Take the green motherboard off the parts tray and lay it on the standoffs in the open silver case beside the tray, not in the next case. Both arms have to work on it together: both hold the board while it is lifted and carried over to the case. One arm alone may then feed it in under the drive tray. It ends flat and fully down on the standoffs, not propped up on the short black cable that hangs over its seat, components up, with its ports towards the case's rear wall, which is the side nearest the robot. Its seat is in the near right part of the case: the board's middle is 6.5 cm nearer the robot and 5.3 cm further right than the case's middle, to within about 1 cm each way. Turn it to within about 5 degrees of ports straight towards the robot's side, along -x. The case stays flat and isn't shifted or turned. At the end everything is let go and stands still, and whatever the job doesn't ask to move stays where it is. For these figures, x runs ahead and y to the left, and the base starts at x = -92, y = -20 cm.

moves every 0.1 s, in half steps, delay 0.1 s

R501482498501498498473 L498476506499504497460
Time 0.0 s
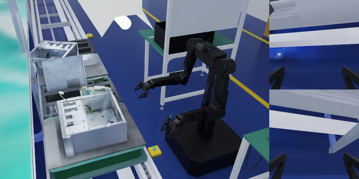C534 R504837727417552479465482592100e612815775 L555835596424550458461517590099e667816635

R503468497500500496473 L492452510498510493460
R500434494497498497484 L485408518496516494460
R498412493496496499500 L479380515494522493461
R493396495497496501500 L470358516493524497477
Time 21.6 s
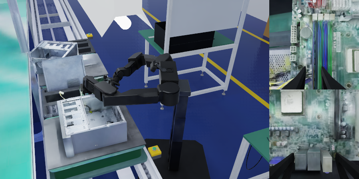C534 R450789668451583473474515595071e507748746 L409781644477593528596516525026e464721568

L498496498
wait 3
L500496500
hold
hold
R500498500500500500460 L500498500500500500473
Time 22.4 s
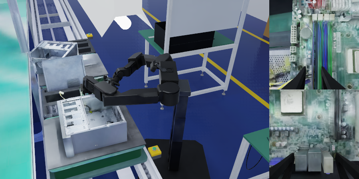C534 R450789668451583473474515595071e507748746 L409781644477593528596516525026e464721568

R500498500500500500460 L500498500500500500473
R500498500500500500460 L500498500500500500486
R498498502500502500460
R498498502500502500460
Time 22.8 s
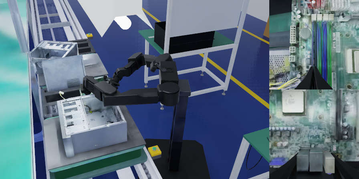C534 R450789668451583473473515595053e507748746 L409781644478593528596516524003e464721568

R500498502500500500460
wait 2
R498484502 L500486500
R498470502 L500474500502500498497
R500444502502502498490 L498448498
R496420500504502500490 L496424498504502498497
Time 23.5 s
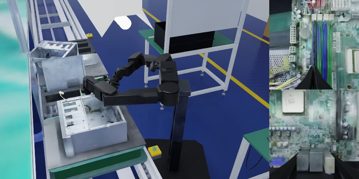C534 R451788668454585474474515595053e506746746 L410781644480594528596514524003e464720568

R488396498504500504490 L488396496508502500497
R490390494506500504490 L486388497510500500497
R492388490508502502490 L490392492512500498497
R491384486508502500490 L492394488514500497497
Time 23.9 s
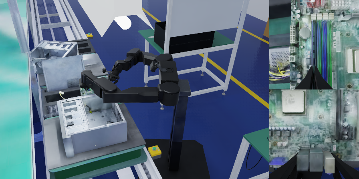C534 R451771667457588478475512596053e501735744 L410767644484594531597509523003e465714568

R491386478510502498490 L491396480514500495497
R489384470510502500490 L489398468516500495497
R488396460510500500490e470380449 L490408458514500495497
R492408452510500500490e476382443 L492418448514498497497
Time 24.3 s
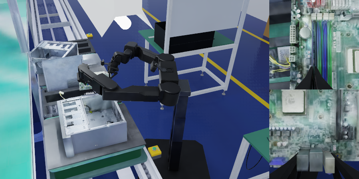C534 R452751663462591485478507597053e495718737 L410751640490592537598502522003e466709565

R494428442510500502490 L495438438512498497497
R497452430 L499450426508498500497e519470439
R498472450502500502490 L500468444506498500497e518470453
R500478448502500502490e486446447 L501476442
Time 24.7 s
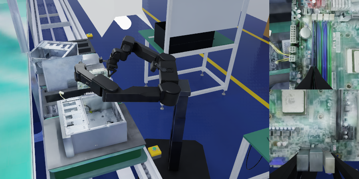C534 R452741652464593490478503598053e489702725 L410743630493590543598497522003e468706556

R505482438e483442437 L505484436502500502497
R502478442504498504490 L507484438
R501486438504498502490 L503486430504498500497
R505488434 L507488428e524480447
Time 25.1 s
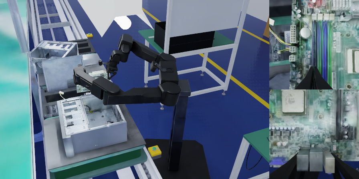C534 R453740642465593491479501598053e485694714 L411742619493590544598497522003e471704548

R501486436 L505488430e526474451
R499488440e491470440 L505488432502498502497
R502488448500500500490e498466446 L505486442
R500480452 L506486448
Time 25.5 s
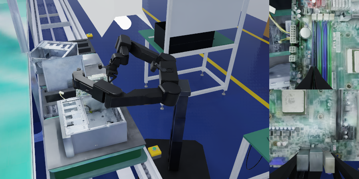C534 R454740630466594492479500598053e481691702 L412743607494589545598496521003e474702540

R498488460 L502486454e519480475
R499486474 L501486468e515474487
R497486478e507476478 L501484472
R497486480500500502490e509474480 L501484474502498500497
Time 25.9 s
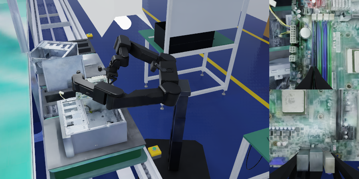C534 R455740623466594493478500598053e479688694 L413743601495589545598495521003e476701536

R495480478 L501482474
R495488478 L499484472
R495488480 L501484478e514478491
R497488482 L501486478e514476493
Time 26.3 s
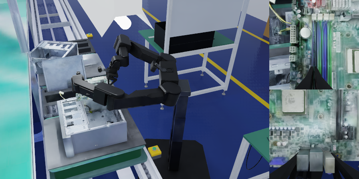C534 R455740620467594494479499598053e480686691 L413743597496589546598494521003e477700534

R495488482 L499482476
R496488488 L499484484
R496488494 L498482490
R494488496 L498482492
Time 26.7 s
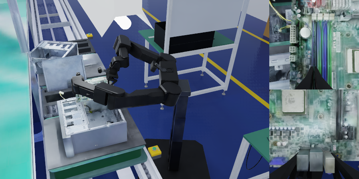C534 R456740618467594494478499598053e479686688 L413744595496589546598494521003e478698534

R494488496 L498482494
R494488496 L500482494
R494488496 L500482494
R494490498 L500482494
R496492500 L500488496
R496494500 L500492498
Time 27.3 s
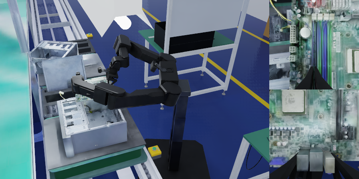C534 R455739617466594494478499598053e480686688 L413742595495589546597494522003e479698533

R498496500 L500496500
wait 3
B498504502
B495508504
B491511505
B488514505
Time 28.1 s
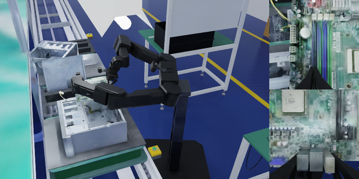C534 R456739616466594493478499597053e480685687 L414742593495589546597495522003e480698532

B486514506
B485514506
B485514506
B485514506
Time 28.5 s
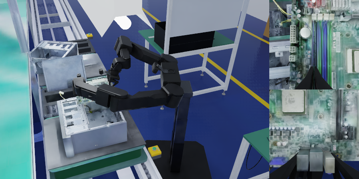C534 R458739611466594493477499597053e482685682 L417742588494589546597495523003e483698527

B485514506
B485514506
B485514505
B485514505
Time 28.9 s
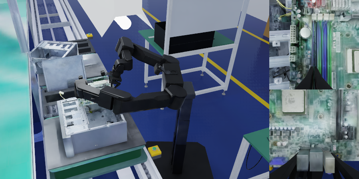C534 R462739606466594492475499597053e484685677 L420742582493589546597495524003e487697523

B485514506
B485514506
B486514506
B486514506
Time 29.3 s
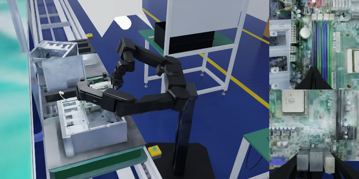C534 R465739601466594492474499597053e487685673 L424742576493589546597495526003e492697518

B486514506
B485514506
B485514505
B485514505
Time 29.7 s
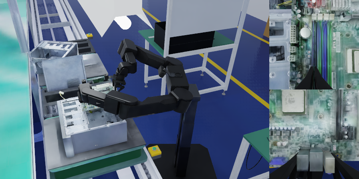C534 R468739596466594492473499596053e489685668 L428742571492589546596495527003e496697513

B485514505
B485514506
B485514506
B485515506
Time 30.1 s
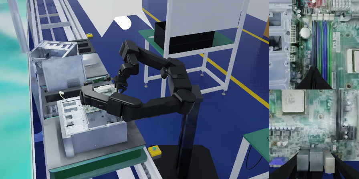C534 R472739591466594491472499596053e492685663 L431742566492589546596495528003e501697508

B485515506
B485515506
B485514506
B485514506
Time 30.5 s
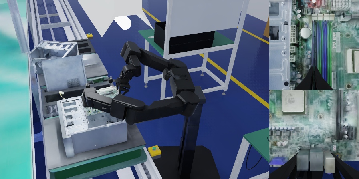C534 R476739585466594491471499596053e495685658 L435742560491589546596495529003e505697504

B485514506
B488510504
B492507502
B495504501
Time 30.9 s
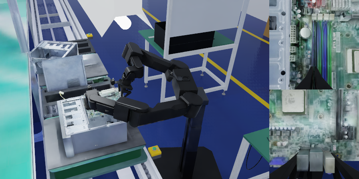C534 R479739581467594490470499595053e497685654 L439742555491589545595495530003e510697499

hold
hold
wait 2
R502500500502500494490 L502510500502500494497
R504502500505500488490 L506520500504500490497
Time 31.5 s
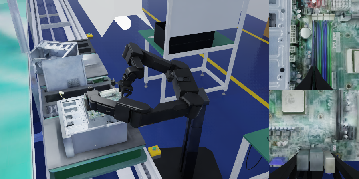C534 R480738580467594490470499595053e498685653 L440742553491588546595494530003e511698498

R504508502507500480490 L510538500507500482497
R506514502511500476490 L512554499505500476497
R504514502511500478490 L510554498505500478497
R502516502511500482490 L510548496501500480497
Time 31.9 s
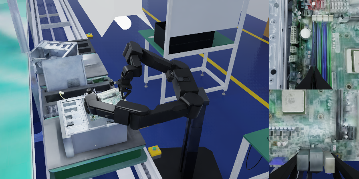C534 R481737580479597493469500595053e499683652 L442746553500586552594482530003e509701498

R500512502506500490490 L506534498499500488527
R502512502e506488492 L502520500496500496527
R504510502e506490492 L502518500494500498521
R508500500 L502518498494502498500
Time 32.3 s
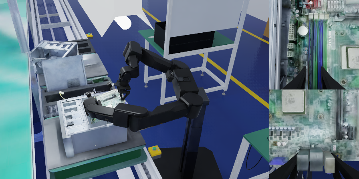C534 R480739580485599496471500596053e500682651 L443749553505584554592476530027e508704499

R504498498 L502518498494500498500
R508500498 L500518498494500498500
R508502498 L502516498
R506504498 L500498492
